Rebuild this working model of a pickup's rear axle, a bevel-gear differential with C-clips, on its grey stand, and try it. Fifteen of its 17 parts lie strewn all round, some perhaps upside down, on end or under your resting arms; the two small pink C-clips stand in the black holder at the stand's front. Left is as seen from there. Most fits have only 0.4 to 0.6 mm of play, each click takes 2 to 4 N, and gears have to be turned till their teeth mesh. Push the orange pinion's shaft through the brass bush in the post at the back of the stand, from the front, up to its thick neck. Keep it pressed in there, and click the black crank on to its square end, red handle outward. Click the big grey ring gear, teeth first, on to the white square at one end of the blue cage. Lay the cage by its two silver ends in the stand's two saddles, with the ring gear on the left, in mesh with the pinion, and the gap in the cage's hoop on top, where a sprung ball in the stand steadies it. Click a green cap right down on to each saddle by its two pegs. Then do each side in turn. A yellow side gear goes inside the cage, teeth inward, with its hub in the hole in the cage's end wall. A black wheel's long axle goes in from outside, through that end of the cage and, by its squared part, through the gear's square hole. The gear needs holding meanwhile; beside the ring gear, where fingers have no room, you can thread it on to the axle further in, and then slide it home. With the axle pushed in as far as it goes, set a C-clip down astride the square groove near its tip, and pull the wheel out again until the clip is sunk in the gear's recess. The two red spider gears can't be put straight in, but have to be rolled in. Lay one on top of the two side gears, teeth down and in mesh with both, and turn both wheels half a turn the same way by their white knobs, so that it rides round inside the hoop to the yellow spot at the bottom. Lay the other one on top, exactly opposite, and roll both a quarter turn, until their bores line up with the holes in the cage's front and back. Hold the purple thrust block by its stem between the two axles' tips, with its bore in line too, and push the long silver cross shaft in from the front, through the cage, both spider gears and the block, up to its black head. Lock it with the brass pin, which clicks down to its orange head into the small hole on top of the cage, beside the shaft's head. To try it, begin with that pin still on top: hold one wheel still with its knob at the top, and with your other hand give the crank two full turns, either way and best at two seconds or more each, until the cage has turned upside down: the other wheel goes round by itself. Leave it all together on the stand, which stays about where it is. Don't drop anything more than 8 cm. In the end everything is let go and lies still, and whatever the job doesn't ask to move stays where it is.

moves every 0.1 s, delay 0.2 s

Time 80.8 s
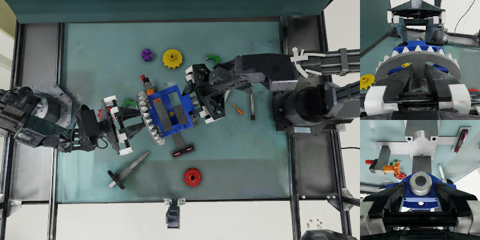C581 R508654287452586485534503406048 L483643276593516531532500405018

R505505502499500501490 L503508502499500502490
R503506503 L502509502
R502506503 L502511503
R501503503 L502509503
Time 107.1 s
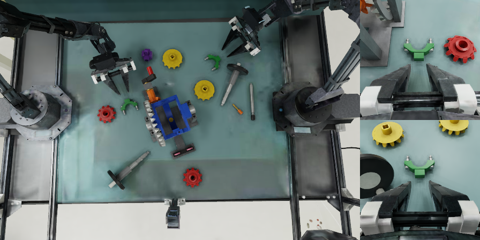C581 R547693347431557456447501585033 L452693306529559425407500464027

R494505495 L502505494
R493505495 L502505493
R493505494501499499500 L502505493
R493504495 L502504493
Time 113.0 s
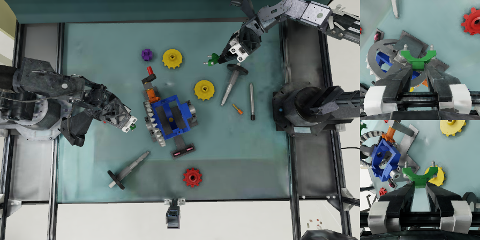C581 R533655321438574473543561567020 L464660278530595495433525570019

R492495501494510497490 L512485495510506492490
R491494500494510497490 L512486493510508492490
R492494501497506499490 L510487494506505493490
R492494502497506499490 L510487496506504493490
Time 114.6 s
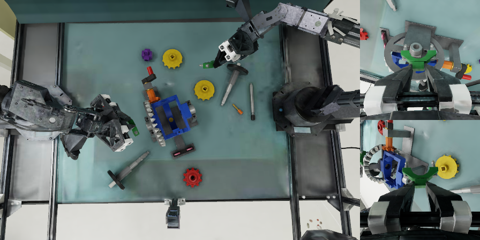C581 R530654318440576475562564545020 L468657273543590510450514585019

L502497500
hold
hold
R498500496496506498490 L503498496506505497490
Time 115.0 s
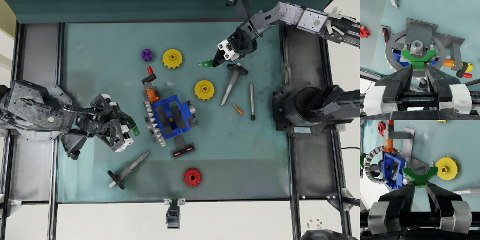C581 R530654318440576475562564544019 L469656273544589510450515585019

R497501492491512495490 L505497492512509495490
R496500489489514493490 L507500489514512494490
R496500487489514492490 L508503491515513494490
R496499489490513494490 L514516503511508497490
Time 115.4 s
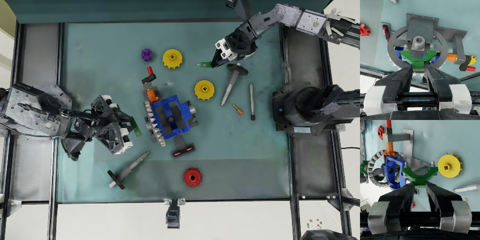C581 R528654316441577475572564526019 L471653270552584516459508591019

R497500491491512494490 L520527512507505500490
R498499494493510495490 L520531517504502501490
R498499492493512495490 L511522514
R497499490491514494490 L502514508
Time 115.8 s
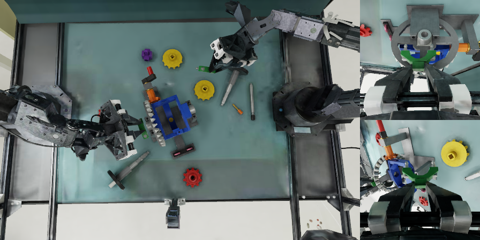C581 R527654313443578474579561508019 L478658272556581518465504594019

R497499489490515494490 L498509504
R497499489490515494490 L497508503
R496498490491516494490 L496508503
R496498489491516494490 L496508503
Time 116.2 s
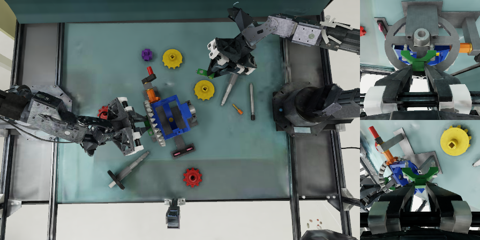C581 R525655310444579475583553484019 L479660273556581518465503594019

R496497489491516494490 L497506502
R497497489490516494490 L498504502
R497498489491516494490 L499502501
R496498489491516494490
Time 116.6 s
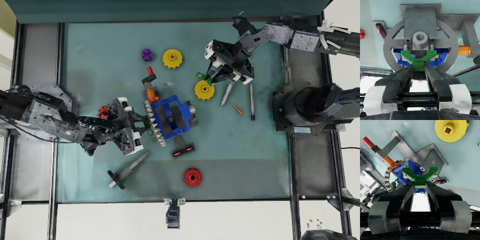C581 R524655305446581476580540456019 L478661273555582519465502594019

R496498489491517495490
R496499490491517494490
R497500490491516494490
R496500490491516495490
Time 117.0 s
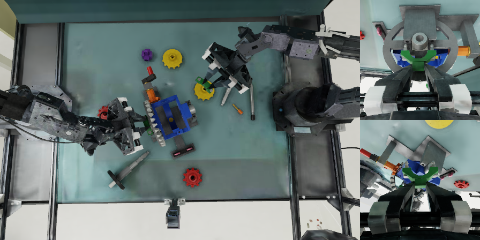C581 R522655301447582477570527434019 L478662274555582519466501594019

R497500490491516495490
R497501490491517494490
R496501490490517494490
R495500489490517495490
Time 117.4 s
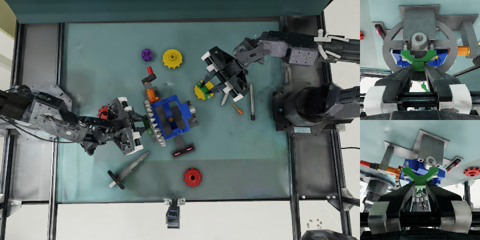C581 R521655298447582478556514419019 L478662274555582519465501594019

R494502489491517495490
R493504487491516495490
R490509488495509497490
R490511490499503499490
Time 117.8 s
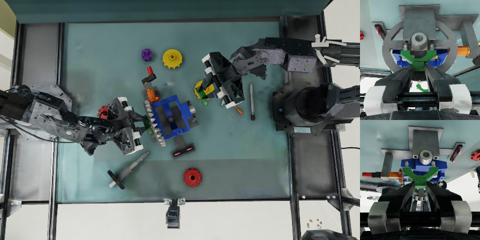C581 R518655293448582479536499407019 L478662274555582519465501594019

R490512493
R492510495
R494508496
R495507497
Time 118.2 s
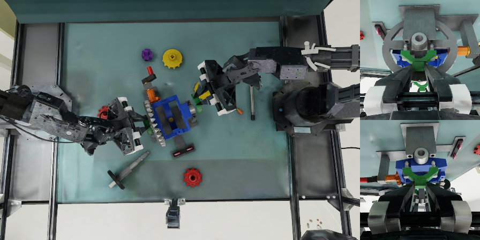C581 R515659290448583479535498406019 L478662274555582519465501594019

R495507497
R495506497
R495506497
R497505498
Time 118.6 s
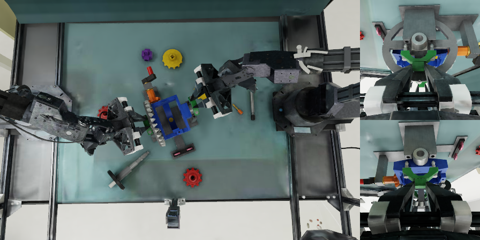C581 R513661289448583479535498406019 L478662274555582519465501594019

R499502499
hold
hold
hold
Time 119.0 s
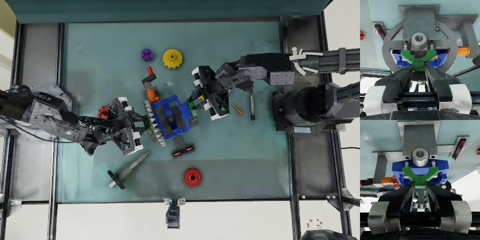C581 R512662289448583479535498406019 L478662274555582519465501594019

R501502500 L500503501
R501503500 L499506502
R502505501500499499490 L500508502
R503506501 L502507503
R503507501 L502507502
R503508501 L501506502
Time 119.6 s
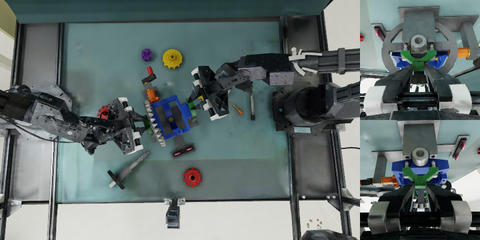C581 R511662288448582479535498406019 L478664274555582519466501594019

R504510501 L500507501
R504511502 L499508501
R505511502 L499506501
R505511502 L499504500
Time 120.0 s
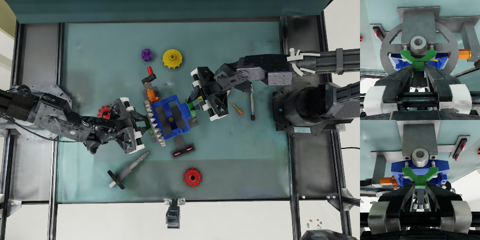C581 R511664288447582479535498406020 L479665274555581519466501594019

R504509502 L498504500
R505509502 L498504501
R506509501 L498504500
R506509502 L498503500
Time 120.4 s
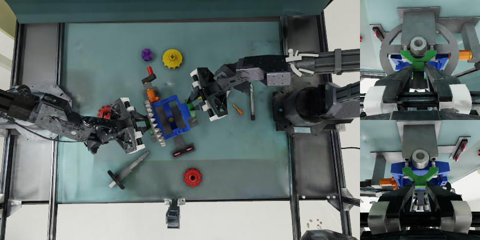C581 R511664288447582478536499407020 L479665274555581519466501594019

R505508502 L499503500
R505509502 L498503500
R505509502 L498501500
R505509502
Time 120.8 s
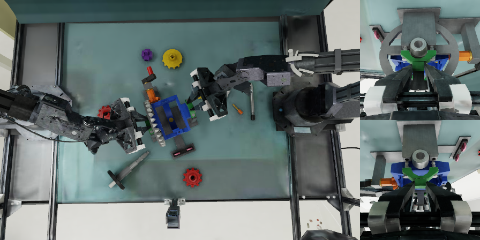C581 R511664288447582478535498407020 L479666274555581519466501594019

R506509502
R506509502
R506506502 L500500500
R506503502500499499490 L501500500
R506501502
R506499502500500500490 L501499500
R506499502
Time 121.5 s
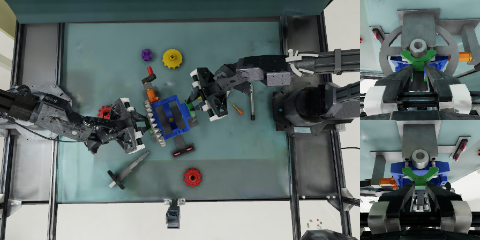C581 R511664288447582478536498407020 L479666274555582519466501594019

R506500503 L502499500
R506500503 L502499500
R507501503
R506501503 L502499500
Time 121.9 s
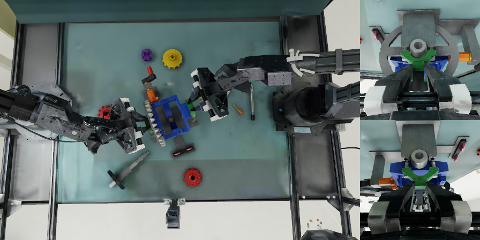C581 R511664288447582478536498407020 L479666274555582519466501594019

R505503504
R504504504
R504505504
R504506503 L501498500
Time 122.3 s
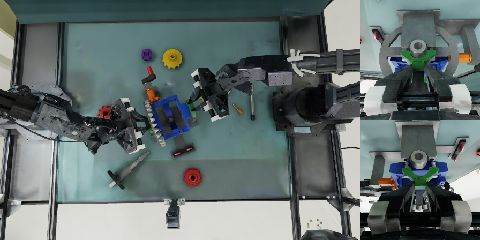C581 R511664288446581478536498407020 L479667274554582519465501594019

R505508503
R504508503
R504510503
R505510502
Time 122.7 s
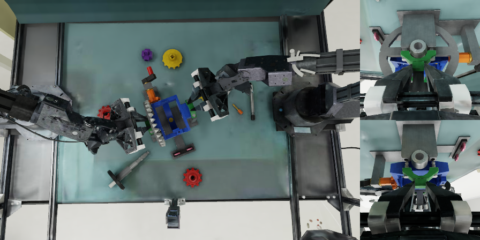C581 R511664288445581478536499407020 L479667274554582519466501594019

R506510502
R506509503
R506510503
R506510503
R506509503
R507510502501500497490
R507509502
R507505503
R508502504501500497490
R509499504501500497490
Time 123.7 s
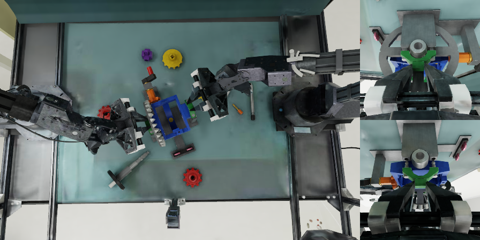C581 R511664288445580478536499407020 L479666274554582519466501594019

R508496503
R506496503
R503495504
R502496504
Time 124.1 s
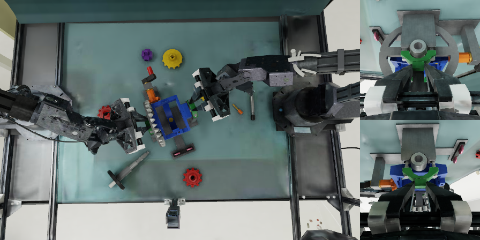C581 R513664288448582478537499407020 L479666274554582519466501594019

R501496504
R501496504
R501496504
R501497503
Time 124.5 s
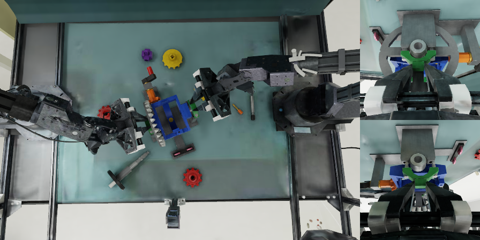C581 R513664288448582478537499407020 L479666274554582519466501594019

R501499501
hold
hold
hold
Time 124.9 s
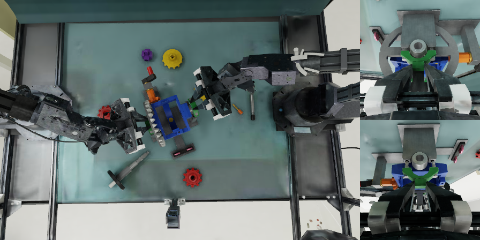C581 R513663289447582479536499407020 L479666274554582519465501594019

hold
R500500500
R499502501
R499503500
R498503500
R498504499
R498505499
R498506499
R499506499
R499508499
R500509498
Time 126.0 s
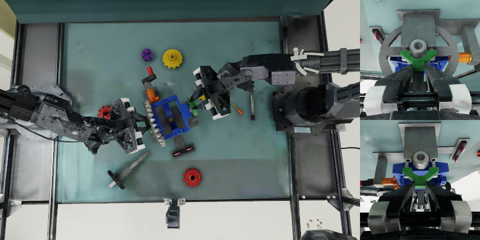C581 R512663289446582479535499406020 L479666274554582519465501594019

R500510498
R501510498
R501509498
R502509498
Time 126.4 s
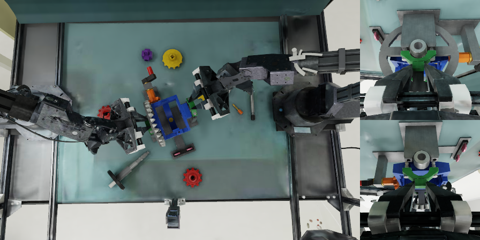C581 R512664289446581479535500406020 L479666274554582519465501594019

R503509498
R503508498
R503508498
R502506498
R502506499
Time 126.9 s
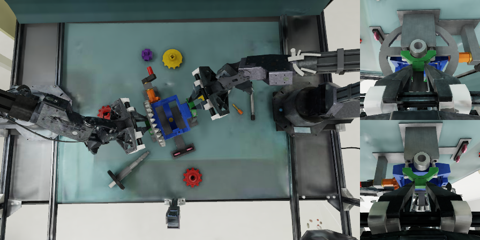C581 R512664289446581479535499406020 L479666274554582519465501594019

R502506499
R502504498
R503502497
R503502497
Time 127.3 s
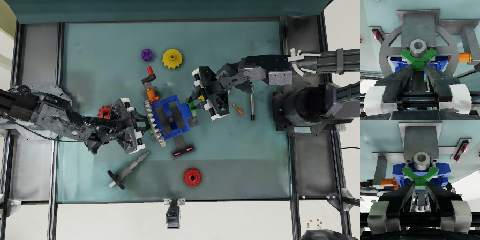C581 R512664289446581479535499406020 L479666274554582519465501594019

R503503496
R502503497
R502503496
R502504496
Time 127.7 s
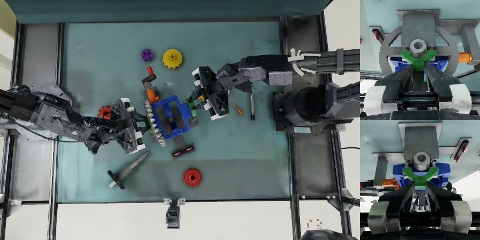C581 R512664289446581479535499406020 L479666274554582519465501594019

R503505496
R503506496
R503506496
R503506496
R503506496
R503506496
R503506496
R503506496
R503506496
R503506496
R503506496
R503503496
R504501496
R503498497
R503495497
R502495497
R500496497
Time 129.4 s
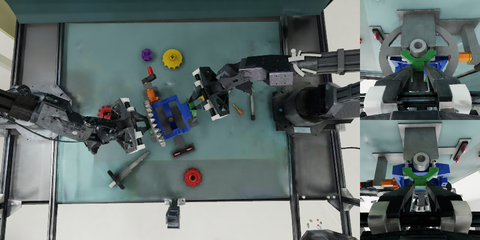C581 R512664289447582479535499406020 L479666274555582519465501594019

R500496497
R500496497
R499496498
R499496498
R499496498
R499496498
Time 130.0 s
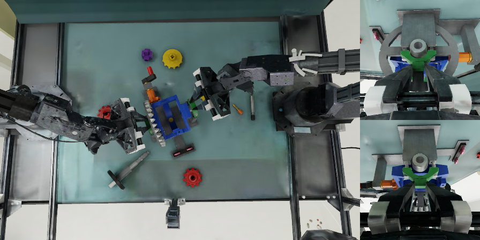C581 R513664289448583479535499406020 L479666274555582519465501594019

R499497499
R498497500
R498497501
R499498501
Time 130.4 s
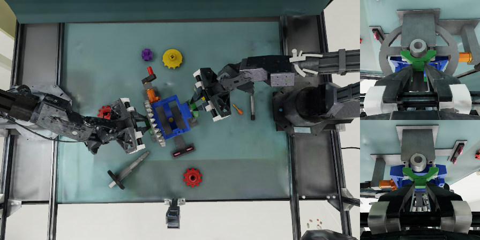C581 R513664288448582479536499407020 L479666274555582519465501594019

hold
hold
hold
hold
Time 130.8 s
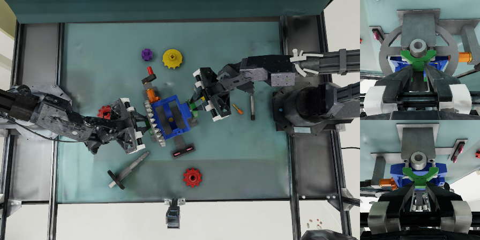C581 R513663288447582479536499407020 L479666274555582519465501594019

hold
R499503501
R499505501
R501507500
R501508500
R502510500
R503512500
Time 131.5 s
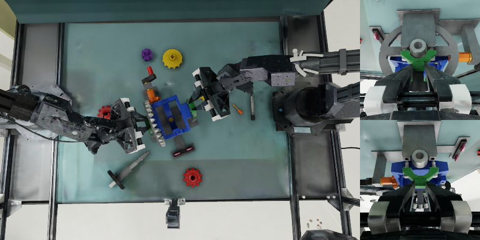C581 R512663288445581479535500406020 L479666274555582519465501594019

R504512499
R504511500
R504509499
R504510499
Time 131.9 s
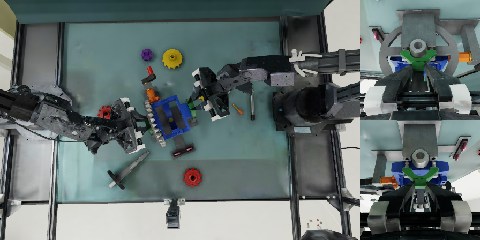C581 R511663288445581479535500406020 L479666274555582519465501594019

R504510499
R503507500
R502505500
R502503500
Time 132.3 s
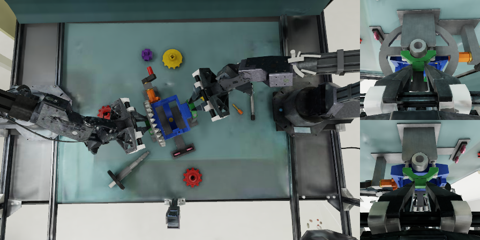C581 R512665288446582479536500407020 L479666274555582519465501594019

R502503499
R502503500
R502502500
R501502500
R502502499
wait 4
R501503500 L500502500
R501505500 L500504500
R501507499 L500506500
R500507500 L500507500
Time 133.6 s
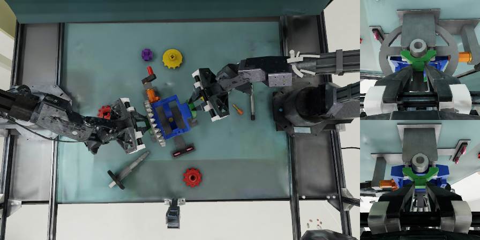C581 R512666288446582479536500407019 L479666274555582519465502594019

R499506500 L499510500
R499507500 L499511500
R500507499 L499512500
R499506499 L499513500
